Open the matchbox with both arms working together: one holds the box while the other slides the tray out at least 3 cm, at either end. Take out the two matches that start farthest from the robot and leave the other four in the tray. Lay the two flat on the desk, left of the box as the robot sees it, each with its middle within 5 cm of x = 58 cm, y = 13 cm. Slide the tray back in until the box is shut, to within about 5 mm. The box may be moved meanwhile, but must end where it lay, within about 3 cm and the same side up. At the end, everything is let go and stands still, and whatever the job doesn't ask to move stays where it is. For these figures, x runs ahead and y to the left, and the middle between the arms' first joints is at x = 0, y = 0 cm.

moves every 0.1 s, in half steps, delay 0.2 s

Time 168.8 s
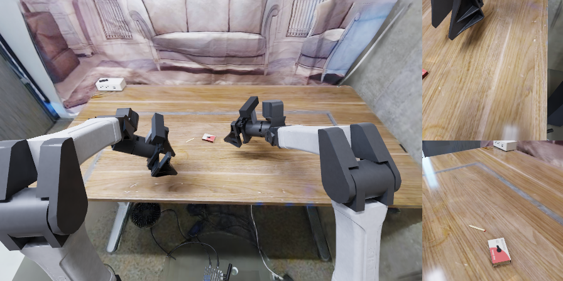C547 R513638386420535549553502585056 L468635350579558517520501402074

done
